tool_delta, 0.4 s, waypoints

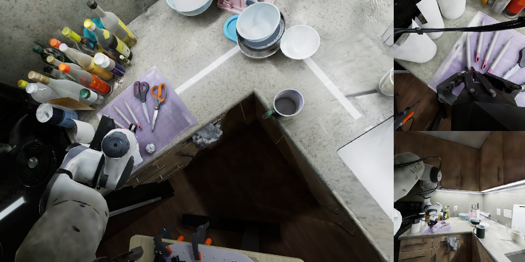R -502 826 104, -42 90 15, 37 2 93, 13. Camera 852, -25 96 15, 97 26 0

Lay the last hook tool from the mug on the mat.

R494502502497500500487
